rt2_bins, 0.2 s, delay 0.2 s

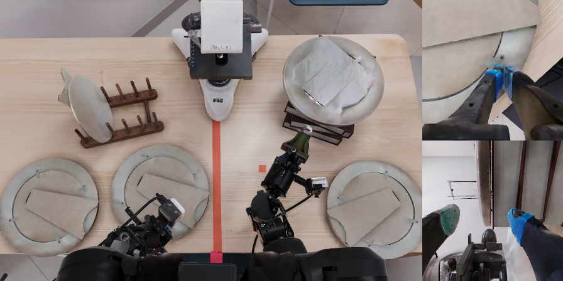R 335 -205 121, 86 -52 0, 0 0 -100, 51. L 133 116 31, 25 -31 -92, -73 -68 3, 0. Camera 7 3 998, 34 1 -94, -2 -100 -1

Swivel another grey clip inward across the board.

0 128 128 128 128 128 128 114 133 128 129 128 128 128 255
